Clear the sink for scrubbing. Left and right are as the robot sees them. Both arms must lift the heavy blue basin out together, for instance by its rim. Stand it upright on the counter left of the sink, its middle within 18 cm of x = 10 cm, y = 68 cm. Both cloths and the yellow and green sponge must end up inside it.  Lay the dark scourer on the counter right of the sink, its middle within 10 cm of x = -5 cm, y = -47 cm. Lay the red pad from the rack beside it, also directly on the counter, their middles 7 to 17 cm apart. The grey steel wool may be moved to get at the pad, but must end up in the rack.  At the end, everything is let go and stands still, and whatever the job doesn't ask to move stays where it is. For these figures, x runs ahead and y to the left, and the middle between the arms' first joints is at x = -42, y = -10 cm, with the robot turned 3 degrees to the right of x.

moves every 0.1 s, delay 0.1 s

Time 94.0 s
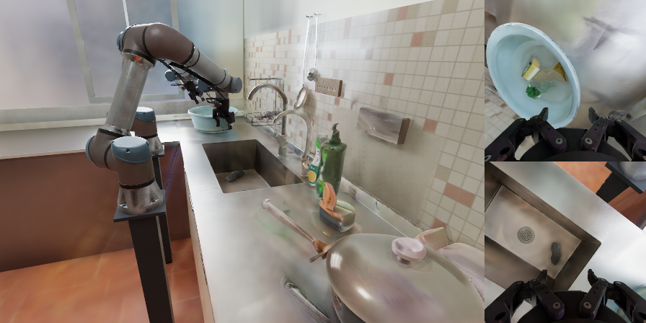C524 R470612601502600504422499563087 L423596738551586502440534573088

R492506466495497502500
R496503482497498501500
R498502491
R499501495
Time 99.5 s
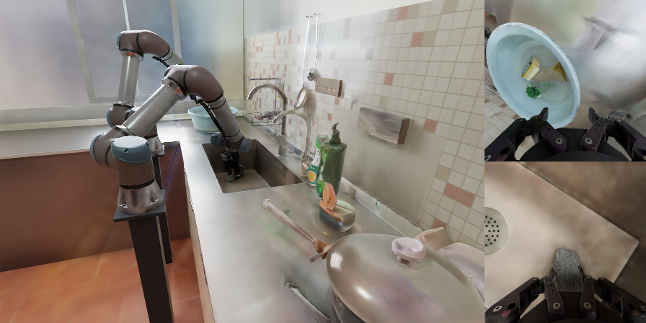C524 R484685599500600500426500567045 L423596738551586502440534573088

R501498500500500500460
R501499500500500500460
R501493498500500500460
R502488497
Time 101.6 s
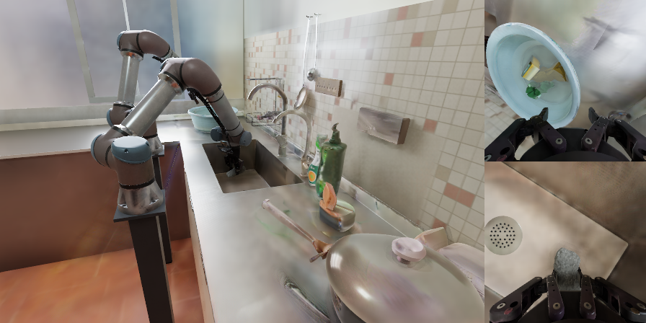C524 R485675596500600500426500567044 L423596738551586502440534573088

R515427434500518500490
R513408410500524500490
R509424423500520500490
R501421410500523500490
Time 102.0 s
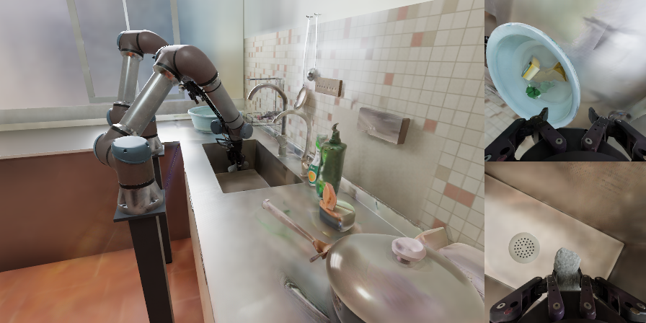C524 R488658580500600500437500578044 L423596738551586502440534573088

R492425403500524500490
R485428397500525500490
R480437402500523500490
R480453422500519500490
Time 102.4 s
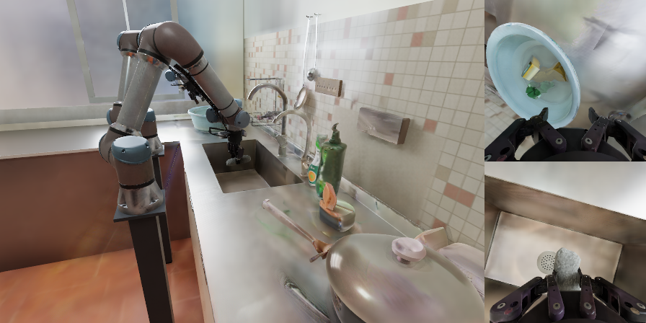C524 R486640557500600500454500589043 L423596738551586502440534573088

R484470447500513500490
R489484469500508500490
R494492484500504500490
R497497492
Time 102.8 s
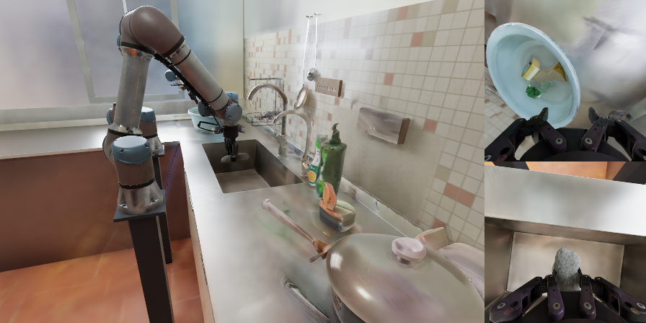C524 R483633545500600500463500593043 L423596738551586502440534573088

R498499497
R499499498
R500500500
hold
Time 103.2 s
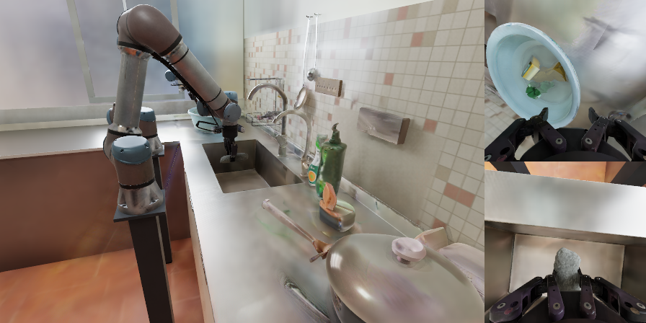C524 R482632544500600500464500593043 L423596738551586502440534573088

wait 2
R504499496500501500490
R513497483500503500490
R527494463500507500490
R540491438500512500490
R550488411500516500490
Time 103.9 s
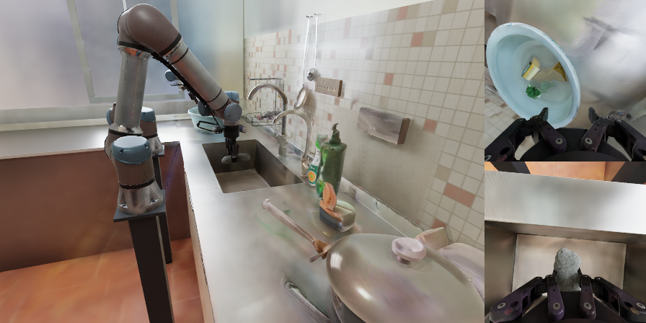C524 R486631539500600500467500594043 L423596738551586502440534573088

R555486387500521500490
R543488406500517500490
R539488392500520500490
R533488380500522500490
